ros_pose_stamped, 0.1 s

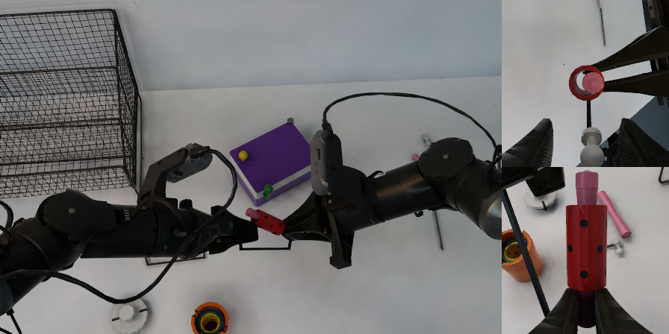R 258 -78 171, 1 77 -64, 99 -10 -11, 11. L 239 -3 208, 16 -79 -59, -21 -61 77, 36. Camera 10 -6 783, 49 -3 -87, -6 -100 0
right_pose: {position: {x: 0.2582, y: -0.0782, z: 0.1705}, orientation: {x: -0.688, y: -0.589, z: -0.280, w: 0.319}}
right_gripper: {position: 0.0106}
left_pose: {position: {x: 0.2385, y: -0.0029, z: 0.2084}, orientation: {x: 0.889, y: -0.060, z: 0.117, w: 0.439}}
left_gripper: {position: 0.0360}

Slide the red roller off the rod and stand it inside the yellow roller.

right_pose: {position: {x: 0.2582, y: -0.0782, z: 0.1705}, orientation: {x: -0.688, y: -0.590, z: -0.280, w: 0.318}}
right_gripper: {position: 0.0000}
left_pose: {position: {x: 0.2605, y: -0.0197, z: 0.2004}, orientation: {x: 0.888, y: -0.049, z: 0.125, w: 0.439}}
left_gripper: {position: 0.0359}
